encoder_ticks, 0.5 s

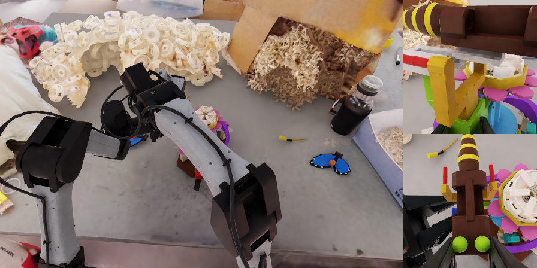R joints 43 113 113 -60 28 40, 403 36 235, 64 -5 -77, -8 -100 -1, 30. L joints -4 123 59 64 65 -1, 460 46 154, 36 -93 0, -93 -36 0, 23. Camera -48 -95 761, 60 7 -80, 12 -99 0
2537,3330,3330,1362,2367,2503,30,2003,3443,2721,2775,2785,2041,23

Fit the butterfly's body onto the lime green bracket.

2531,3353,3342,1359,2366,2503,19,2003,3443,2721,2775,2784,2041,20
